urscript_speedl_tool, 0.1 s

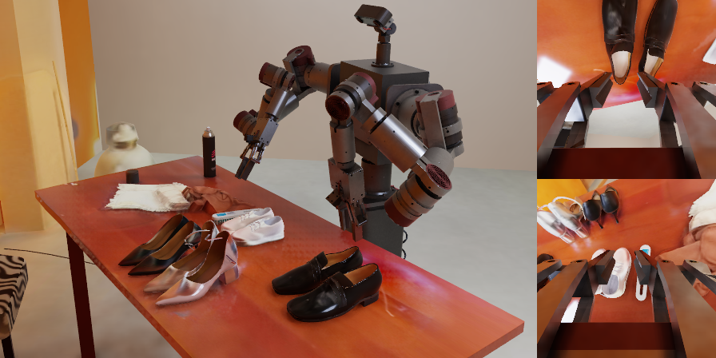R -86 671 1874, -44 79 -42, -43 22 87, 29. L 201 626 1351, 15 95 28, -48 -18 86, 38. Camera 840, 0 34 94, 100 0 0

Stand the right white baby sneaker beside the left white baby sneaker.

halt
